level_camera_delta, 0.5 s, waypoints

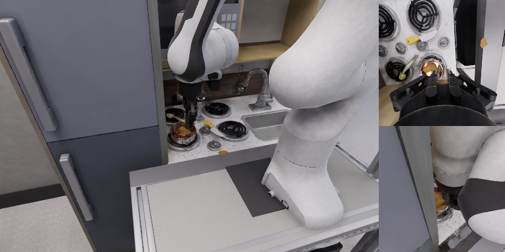R 0 405 615, -2 100 1, 16 2 -99, 23. Camera 588, 0 57 82, 100 0 0

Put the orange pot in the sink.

R489520498499500500501
